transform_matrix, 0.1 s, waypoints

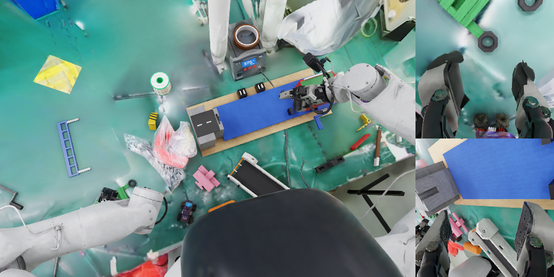R 451 -315 140, 27 58 -77, -27 -72 -64, 70. L 251 235 73, 14 22 -97, 86 -50 1, 47. Camera 193 25 1044, 21 -5 -98, -25 -97 0
right matrix: 0.924 -0.271 0.269 0.451 -0.380 -0.720 0.581 -0.315 0.037 -0.639 -0.768 0.140; gripper: 0.070
left matrix: 0.483 0.865 0.136 0.251 0.836 -0.502 0.223 0.235 0.261 0.006 -0.965 0.073; gripper: 0.047

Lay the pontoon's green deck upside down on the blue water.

right matrix: 0.896 -0.312 0.315 0.464 -0.443 -0.673 0.592 -0.324 0.027 -0.671 -0.741 0.142
left matrix: 0.481 0.867 0.132 0.250 0.838 -0.499 0.220 0.235 0.257 0.005 -0.966 0.073; gripper: 0.046
